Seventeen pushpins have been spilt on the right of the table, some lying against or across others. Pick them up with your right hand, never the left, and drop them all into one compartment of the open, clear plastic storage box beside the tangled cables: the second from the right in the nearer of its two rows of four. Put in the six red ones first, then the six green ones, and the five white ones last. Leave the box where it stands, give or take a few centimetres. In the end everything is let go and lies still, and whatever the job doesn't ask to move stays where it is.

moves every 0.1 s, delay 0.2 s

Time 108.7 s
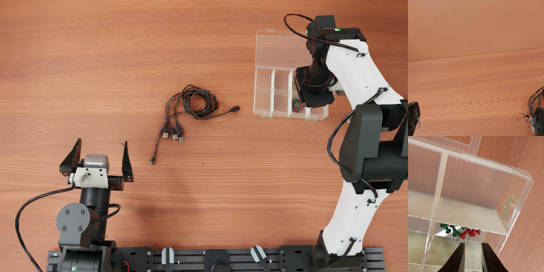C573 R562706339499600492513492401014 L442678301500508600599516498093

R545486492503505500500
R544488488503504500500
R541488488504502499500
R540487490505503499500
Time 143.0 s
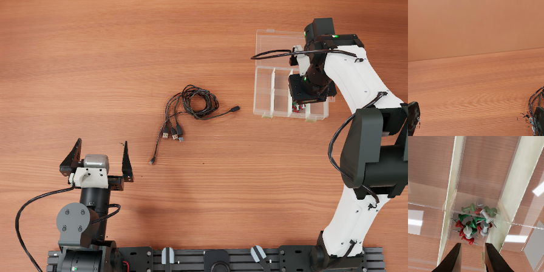C573 R558710339503600498600497508020 L442678301500508600599516498093

R515459509502516500500
R528472504507516500500
R535485488504515500500
R540484480503515500518
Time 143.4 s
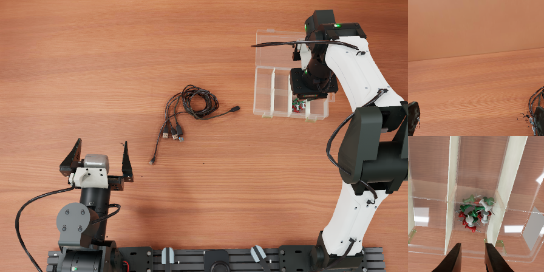C573 R560704339503600494600497496020 L442678301500508600599516498093

R539483481505515500518
R537483482505513500509
R537486481505514500500
R538489481505513500500
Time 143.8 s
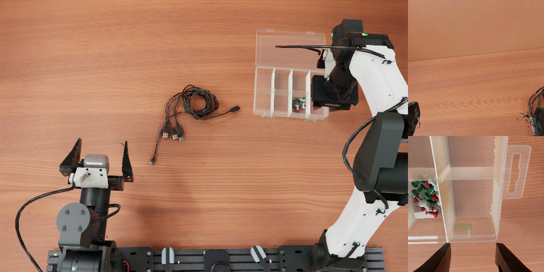C573 R573704331502600492598497480038 L442678301500508600599516498093

R536489480505513499500
R537490480504513499500
R537491480505513499500
R536492481505513499500
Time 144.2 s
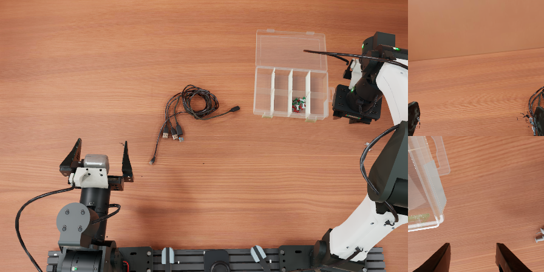C573 R585705324501600492594497466038 L442678301500508600599516498093

R536492479504512499500
R535492481504511499500
R532492483504510499500
R525492488504507499500
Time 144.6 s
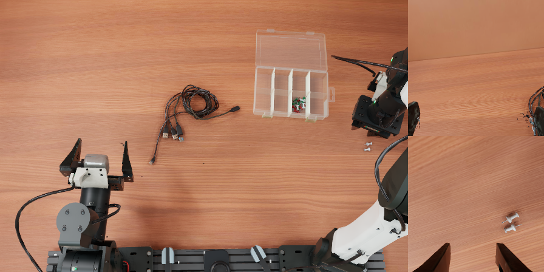C573 R595706318500600492588497453038 L442678301500508600599516498093

R515497495505503498500
R509501500505501498500
R505502501503499499500
R505502501503499499500
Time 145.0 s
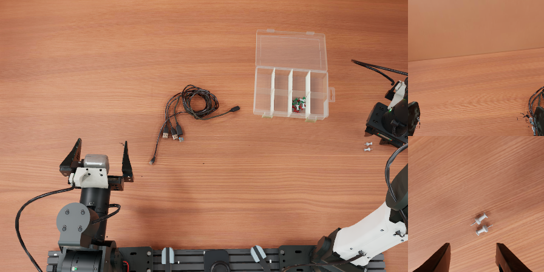C573 R602708314499600493584497446038 L442678301500508600599516498093

R505503501
R504505499
R504505499
R504507499
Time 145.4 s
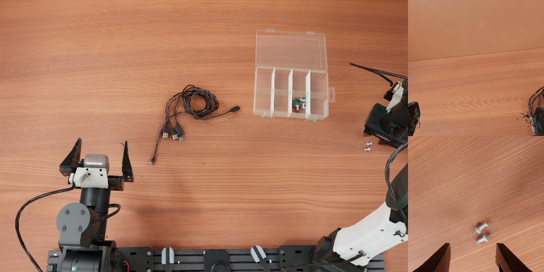C573 R602710315501600495584497446038 L442678301500508600599516498093

R504508499
R503506498
R503502498
R503500498
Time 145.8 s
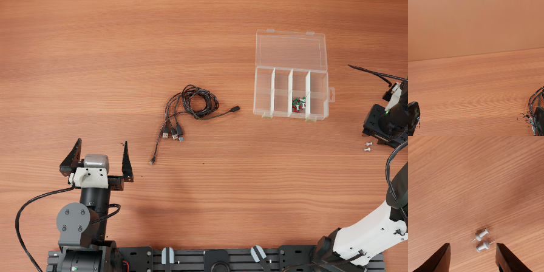C573 R603712316501600496584497446038 L442678301500508600599516498093

R503500498
R503500498
R503500498
R503500499
R502500499
hold
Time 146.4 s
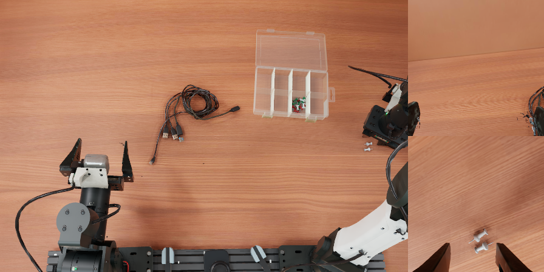C573 R603712315501600496584497446038 L442678301500508600599516498093

hold
hold
hold
R502506500500499500500
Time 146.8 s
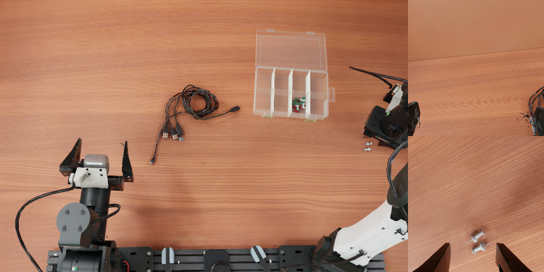C573 R603713315501600496584497446038 L442678301500508600599516498093

R505512500500497500500
R503518499499497500500
R501520497498497501500
R499514497498498501495
R499507498499499501495
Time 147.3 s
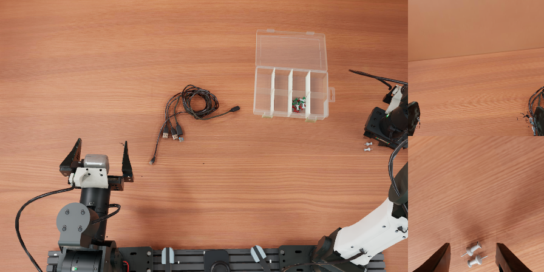C573 R605716315502600497585497448038 L442678301500508600599516498093

R499502499500500500492
R500501500500500500492
R500501499500500500492
R500501499499500500492
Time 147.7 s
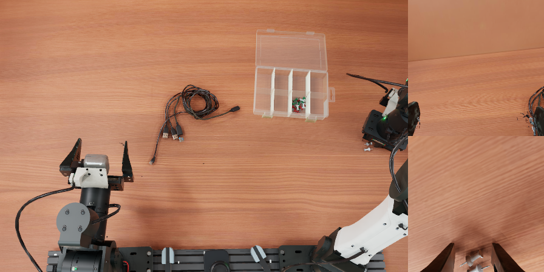C573 R604719315500600497586498449027 L442678301500508600599516498093

R500501499499500500492
R500501499499500500492
R500501499499500500492
R500501499499500500494
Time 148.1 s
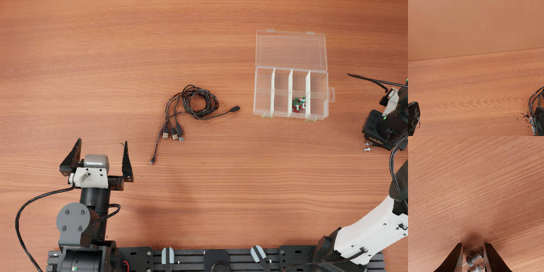C573 R605719315501600497586498449017 L442678301500508600599516498093

R500501499499500500495
R500501499499500500495
R500501500500500500495
R504478508500500500506
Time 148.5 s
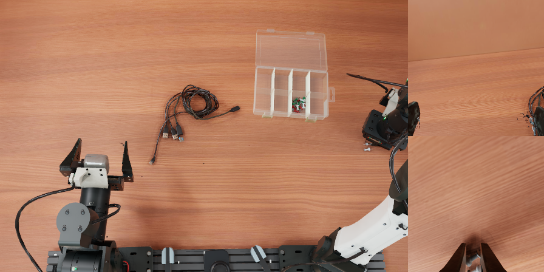C573 R605719315501600497586498449013 L442678301500508600599516498093

R509455516
R512457522503500498500
R513471524507500496500
R506487510504500498500
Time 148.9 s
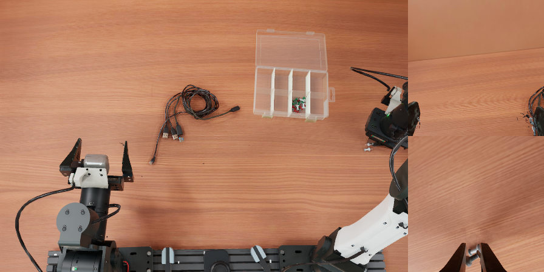C573 R606711317499600494586498449013 L442678301500508600599516498093

R504491507
R504491507503500498500
R504491507503500498500
R504491507503500498500
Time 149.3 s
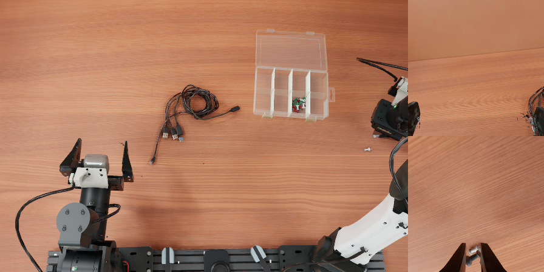C573 R606710318499600495586498449013 L442678301500508600599516498093

R503492505
R502494503
R501496501
R501496501
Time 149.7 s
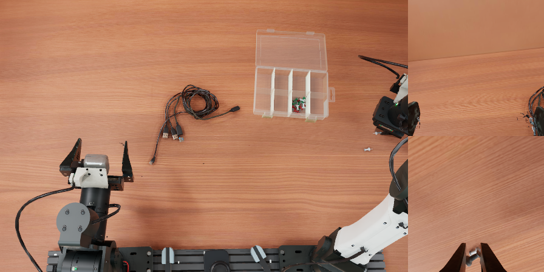C573 R607709319500600496586498449013 L442678301500508600599516498093

R501496501
R501497501
R501497501
R500497501
R500497501
R500497501
R500498501
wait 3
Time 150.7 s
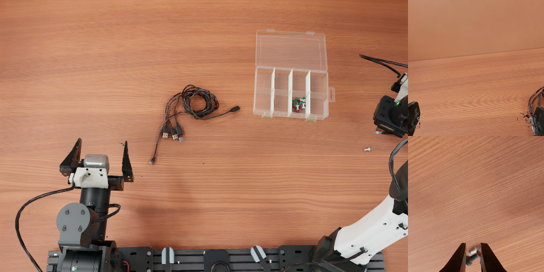C573 R607708320501600497586498449013 L442678301500508600599516498093

R486495501500503500500
R471491502500506500500
R462488502500509500500
R455493501499511501500
R453500496496513503500
R454505494495513503500
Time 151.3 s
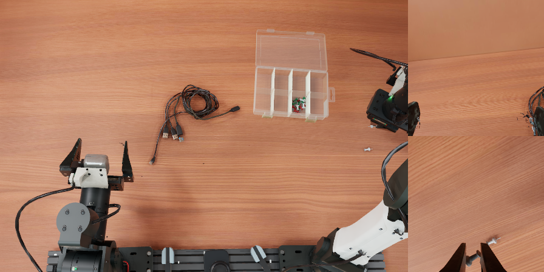C573 R600702323503600501584498446013 L442678301500508600599516498093

R454508496495514503500
R454509498496514502500
R455510498496514502500
R456510501496515502500
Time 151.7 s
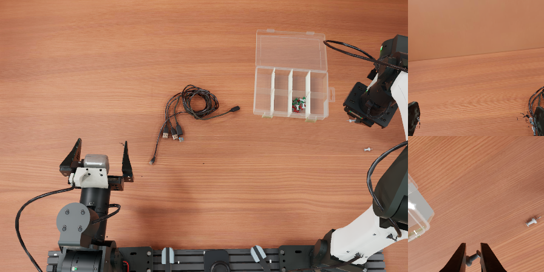C573 R585700326502600500578498438013 L442678301500508600599516498093

R457510505496515502500
R459510508496515501500
R464510518496515501500
R468514526496515501500
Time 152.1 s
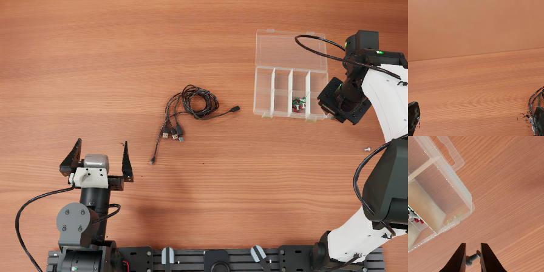C573 R572700328501600500573499431013 L442678301500508600599516498093

R473517528495514501500
R481523522495515501500
R488528517495516501500
R493536508495513500500
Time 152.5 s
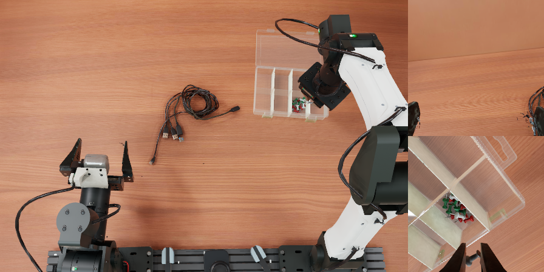C573 R562700338501600501563500422013 L442678301500508600599516498093

R495541501495508500500
R495535498495504500514
R496530490493502500512
R496527488492501500507
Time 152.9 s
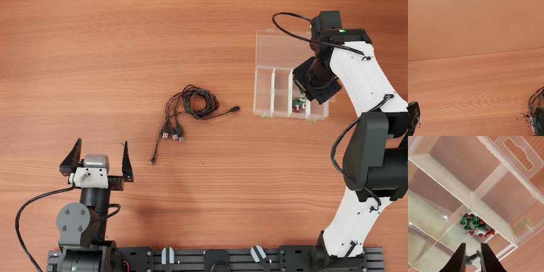C573 R562704343500600502555502416018 L442678301500508600599516498093

R496526488492501500500
R496526488492500500500
R496526488493500500500
R499500496494504500500
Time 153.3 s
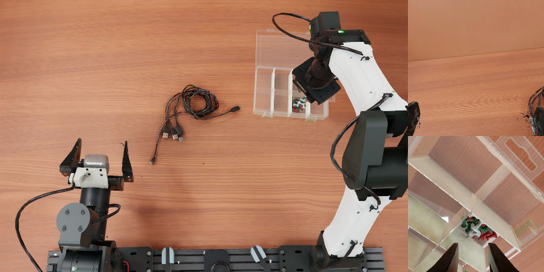C573 R561705342500600501554501416025 L442678301500508600599516498093

R502469506496509500500
R514463505501511500500
R526473501507512500500
R534485484504511500500
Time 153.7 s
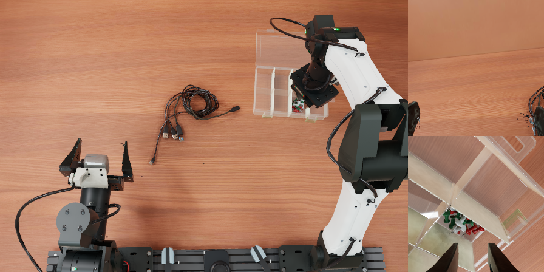C573 R561704340501600493550493414025 L442678301500508600599516498093

R539485477504512500495
R538484477505511500495
R536486476504509500495
R536488476504509500500
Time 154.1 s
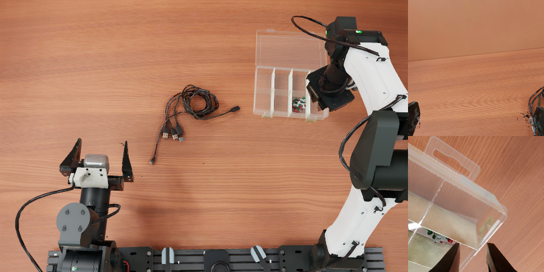C573 R572704333500600492539492408021 L442678301500508600599516498093

R536490476504508500500
R535491476504508500500
R535492476504507499500
R535493476504507499500
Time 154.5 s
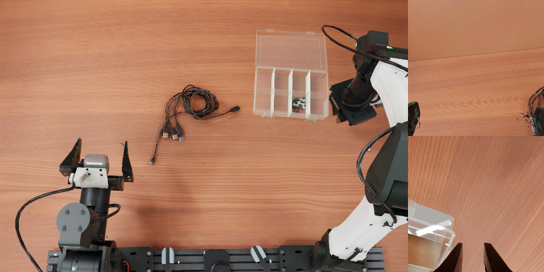C573 R583704324499600491527492404018 L442678301500508600599516498093

R535494476504507499500
R536495475504507499500
R534495476504506499500
R530495479504505499500
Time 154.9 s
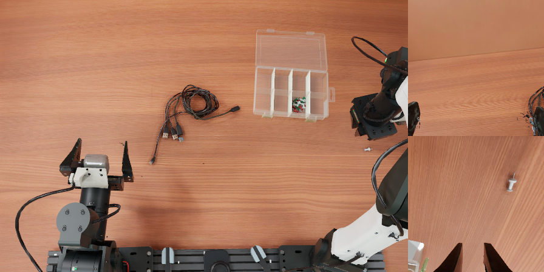C573 R593705316498600492518493402018 L442678301500508600599516498093

R524494484504503499500
R515499492504501499500
R508503499504499499500
R504505501503498499500
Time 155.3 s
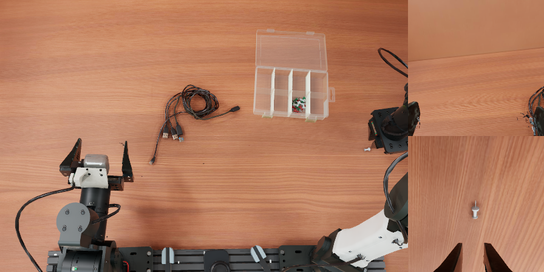C573 R603707309497600493510493401018 L442678301500508600599516498093

R503505501
R503506500
R503508499
R502510498
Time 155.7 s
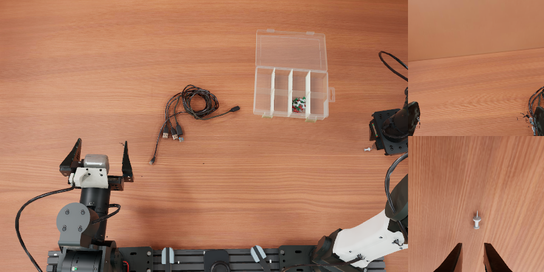C573 R603709310499600496511496401018 L442678301500508600599516498093

R502511498
R502509498
R502506498
R502503498
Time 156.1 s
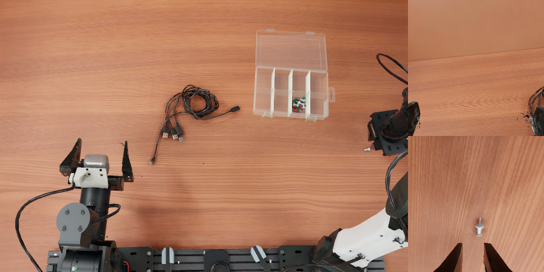C573 R604711311499600496511496401018 L442678301500508600599516498093

R502502498
R502502498
R502501498
R502501498
R502501498
R501501498
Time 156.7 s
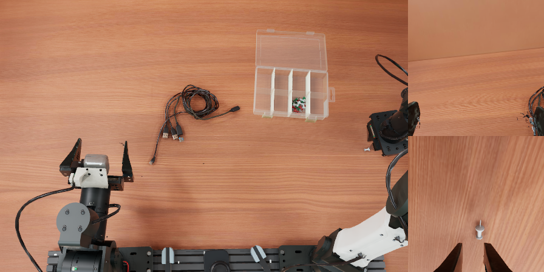C573 R604712310499600496511496401018 L442678301500508600599516498093

hold
hold
hold
hold
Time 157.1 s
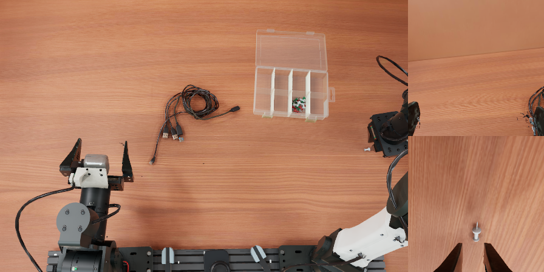C573 R604712310498600495512496401018 L442678301500508600599516498093

R502507499
R504513498
R502518496
R500518497
R499511498499500500482
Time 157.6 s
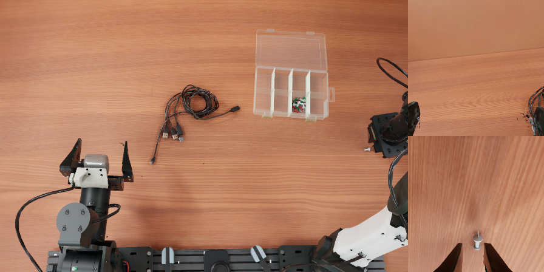C573 R605715310499600497511497401018 L442678301500508600599516498093

R499504499499500500482
R500500500500500500495
R500500500500500500495
R499500500500500500495
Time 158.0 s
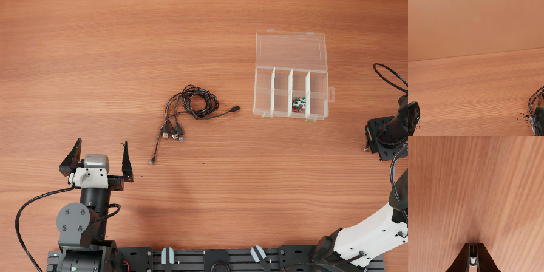C573 R605718309498600496512496401007 L442678301500508600599516498093

R494478503
R489455506
R494456510
R503463522509500495495
R503476517507501496495
R500483511504501497495
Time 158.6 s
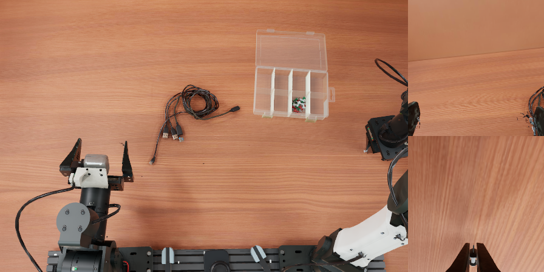C573 R603712308496600493512493401007 L442678301500508600599516498093

R501484511505501497495
R501484512505500497495
R502485510504500497495
R501489507503500498495
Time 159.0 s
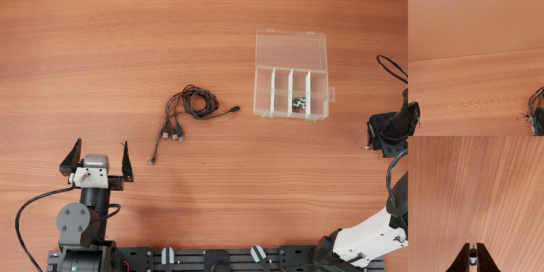C573 R603710309497600494511494401007 L442678301500508600599516498093

R501495503
hold
hold
hold
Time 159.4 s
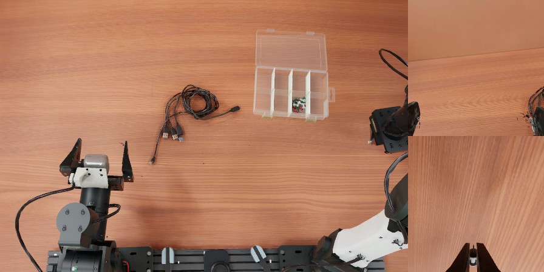C573 R603708311499600497511497401007 L442678301500508600599516498093

R486495503500497500495
R473491507500495500495
R467488509500494500495
R465489511501495500495
R465491513501495500495
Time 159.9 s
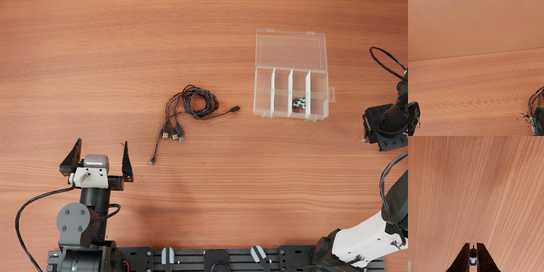C573 R597706313498600496516496401007 L442678301500508600599516498093

R466493513501496500495
R466496515500496500495
R465498516500496500495
R467500517500496500495
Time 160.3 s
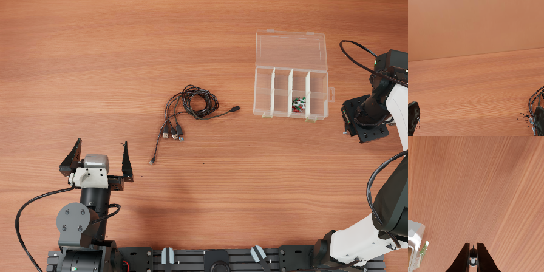C573 R585703317499600496524497403007 L442678301500508600599516498093

R468505518499496500495
R468508521497496500495
R470512520496496500495
R474513525496496500495
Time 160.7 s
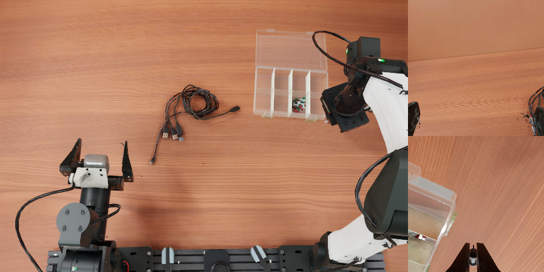C573 R573699324500600500531500405007 L442678301500508600599516498093

R479513529496495500495
R482514530496495500495
R488520524496493500495
R493526518496492499495
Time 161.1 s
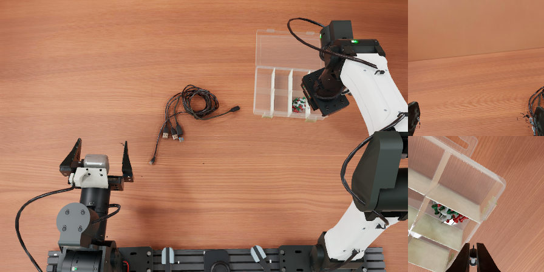C573 R563700335500600500538500408007 L442678301500508600599516498093

R498534509496494499495
R499539503496495499495
R501532499496497499514
R501528491494497499509
